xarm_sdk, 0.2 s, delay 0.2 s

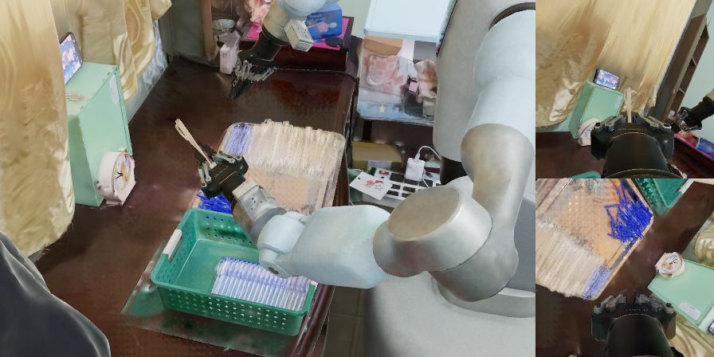R 523 -101 186, 51 7 -86, 66 60 44, 13. L 522 168 240, 73 -68 4, -65 -66 38, 9. Camera 183 1083 954, 17 -76 -63, -98 -22 0
right.set_servo_cartesian([522.7, -100.9, 185.6, 152.6, 15.1, 124.8])
right.set_gripper_position(106)
left.set_servo_cartesian([522.4, 168.3, 240.1, 83.2, -67.7, 53.0])
left.set_gripper_position(73)

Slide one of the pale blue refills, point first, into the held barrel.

right.set_servo_cartesian([526.7, -153.4, 146.5, 161.1, 8.0, 112.0])
right.set_gripper_position(115)
left.set_servo_cartesian([522.3, 168.1, 239.9, 83.2, -67.7, 53.0])
left.set_gripper_position(0)
